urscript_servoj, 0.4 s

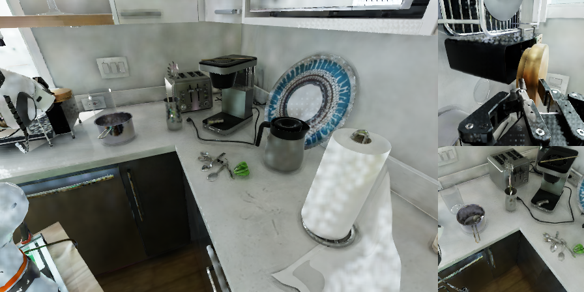R joints 62 -1 0 -143 8 207 82, 332 569 234, 47 77 -44, 21 39 90, 24. Camera 147 -557 527, 63 57 -53, 66 -75 -1
servoj([1.0801, -0.0127, 0.0047, -2.4929, 0.1434, 3.6063, 1.4268])
rq_move(184)

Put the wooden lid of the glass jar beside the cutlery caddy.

servoj([1.0930, -0.0595, 0.0369, -2.5385, 0.2140, 3.6253, 1.3716])
rq_move(255)
